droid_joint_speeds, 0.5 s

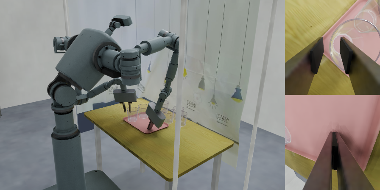R joints 48 110 -70 -82 81 -6 119, 361 -62 16, 0 44 -90, 0 -90 -44, 0. L joints -130 -101 155 -115 33 121 -93, 324 157 81, 25 17 -95, 71 -70 7, 30. Camera -658 -1383 865, 55 76 -34, 81 -59 0

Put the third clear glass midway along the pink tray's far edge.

[0.00, 0.00, 0.00, 0.00, 0.00, 0.00, 0.00, 1.00, -0.16, -0.13, 0.02, -0.06, -0.01, 0.25, 0.12, 0.65]
